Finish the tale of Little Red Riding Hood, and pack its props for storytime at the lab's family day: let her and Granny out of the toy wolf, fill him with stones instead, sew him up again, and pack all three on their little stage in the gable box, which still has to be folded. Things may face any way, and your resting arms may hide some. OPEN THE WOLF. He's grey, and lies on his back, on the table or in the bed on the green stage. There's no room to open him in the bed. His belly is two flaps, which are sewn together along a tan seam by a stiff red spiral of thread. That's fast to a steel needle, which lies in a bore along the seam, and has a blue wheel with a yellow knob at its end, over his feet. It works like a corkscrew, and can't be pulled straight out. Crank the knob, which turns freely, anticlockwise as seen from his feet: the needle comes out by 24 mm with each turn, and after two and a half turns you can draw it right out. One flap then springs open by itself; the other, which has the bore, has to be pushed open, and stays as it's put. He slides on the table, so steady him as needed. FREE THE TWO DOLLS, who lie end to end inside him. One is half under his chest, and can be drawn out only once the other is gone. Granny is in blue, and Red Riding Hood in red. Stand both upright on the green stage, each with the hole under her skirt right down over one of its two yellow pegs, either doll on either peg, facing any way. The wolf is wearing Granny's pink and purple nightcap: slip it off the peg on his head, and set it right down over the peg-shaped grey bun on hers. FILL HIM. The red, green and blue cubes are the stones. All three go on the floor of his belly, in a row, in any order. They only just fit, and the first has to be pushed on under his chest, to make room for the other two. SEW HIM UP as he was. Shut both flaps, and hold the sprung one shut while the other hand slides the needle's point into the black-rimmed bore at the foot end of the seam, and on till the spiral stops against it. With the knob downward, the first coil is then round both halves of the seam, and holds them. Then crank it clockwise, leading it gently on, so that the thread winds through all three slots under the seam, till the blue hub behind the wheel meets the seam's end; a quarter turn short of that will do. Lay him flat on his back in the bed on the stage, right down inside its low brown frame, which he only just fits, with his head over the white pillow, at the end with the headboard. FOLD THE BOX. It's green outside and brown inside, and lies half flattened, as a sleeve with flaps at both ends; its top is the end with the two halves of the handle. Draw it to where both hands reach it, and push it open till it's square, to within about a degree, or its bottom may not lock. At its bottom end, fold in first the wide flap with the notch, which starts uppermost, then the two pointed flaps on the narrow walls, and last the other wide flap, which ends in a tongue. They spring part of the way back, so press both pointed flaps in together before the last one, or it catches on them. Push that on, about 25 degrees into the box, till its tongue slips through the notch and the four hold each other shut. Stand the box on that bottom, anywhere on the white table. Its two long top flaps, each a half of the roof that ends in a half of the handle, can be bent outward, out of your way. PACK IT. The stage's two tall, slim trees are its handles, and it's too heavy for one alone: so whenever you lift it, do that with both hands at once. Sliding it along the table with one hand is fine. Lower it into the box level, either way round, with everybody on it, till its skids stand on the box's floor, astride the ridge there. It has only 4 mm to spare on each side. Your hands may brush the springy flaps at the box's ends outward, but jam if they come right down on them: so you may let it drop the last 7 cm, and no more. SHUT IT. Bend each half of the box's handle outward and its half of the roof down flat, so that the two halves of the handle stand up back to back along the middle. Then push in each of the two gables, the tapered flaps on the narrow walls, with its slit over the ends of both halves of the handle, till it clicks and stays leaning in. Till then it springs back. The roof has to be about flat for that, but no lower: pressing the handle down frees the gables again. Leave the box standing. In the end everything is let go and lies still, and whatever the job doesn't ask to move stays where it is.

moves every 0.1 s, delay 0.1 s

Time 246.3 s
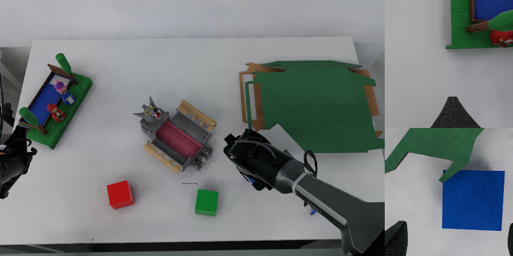C565 R534698319514596523563509423075 L413678319490588547533458585000

R509492498501500496500
R509492498501500496500
R509492498500500497500
R509492498500500497500
R509492498501499496500
R509492498501500496500
R509492498501500496500
R509492498501500496500
R509492498501499496500
R509492498501499496500
R509492498501499496500
R510492498501499496500
R510492498501499496500
R509492499501500497500
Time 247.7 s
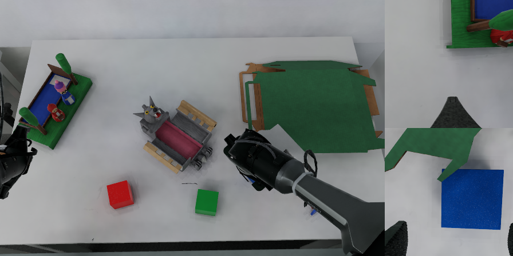C565 R534698319514596522563509423075 L413678319490588547533458585000

R509493499501500497500
R508493499501500497500
R509493499501500497500
R509492499501500496500
R510491500501500496500
R510491500501500496500
R509491501502500497500
R508491501502500497500
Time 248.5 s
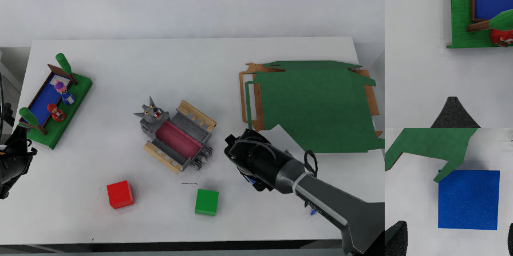C565 R535698319515596522563508423075 L413678319490588547533458585000

R508491501502500497500
R508492501502500497500
R508492501502500497500
R508491501502500497500
R508492500
R508492500
R508492500
R508492500
R508492500
R506494500
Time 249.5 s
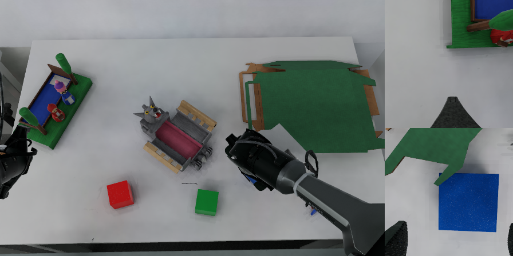C565 R536697319516596523563508423075 L413678319490588547533458585000

R504496500
R502498500
hold
hold
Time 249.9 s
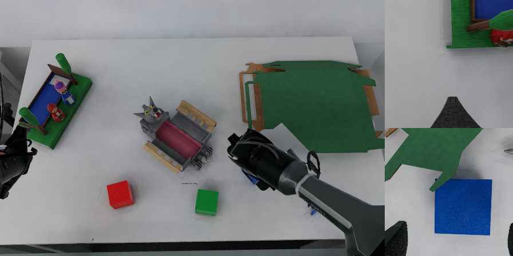C565 R537696319518596523563507423075 L413678319490588547533458585000

R504507501497500498500
R506514501495501496500
R507517501494501496500
R507518502495500497500
R505516502496500498500
R503515502
